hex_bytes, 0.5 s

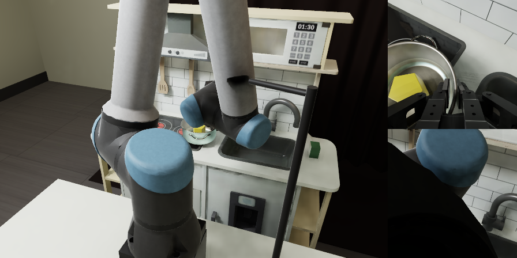R 74 475 857, -12 81 57, 98 0 21, 8. Camera 520, 0 49 87, 100 -1 0

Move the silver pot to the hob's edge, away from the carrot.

7E580382680D7FE7EBBE2
